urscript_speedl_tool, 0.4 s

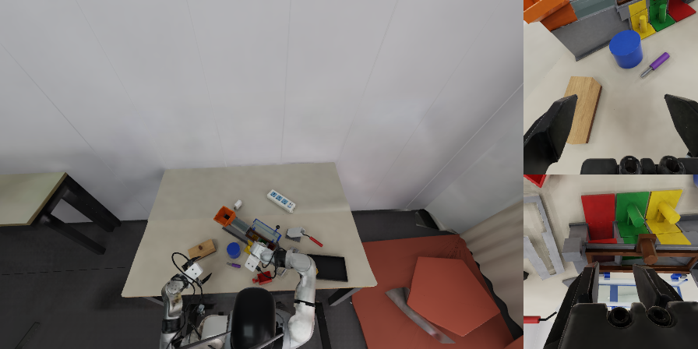R -19 982 368, 12 93 35, -83 -10 55, 31. L -279 961 289, 47 57 68, 61 34 -71, 82. Camera 1093, -2 76 65, 100 3 0

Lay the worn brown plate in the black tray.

speedl(in_tool([0.010, 0.041, -0.001, -0.04, 0.03, -0.03]), a=5) # right
rq_move(161) # right
speedl(in_tool([0.000, 0.000, 0.000, 0.00, 0.00, 0.00]), a=5) # left
rq_move(0) # left
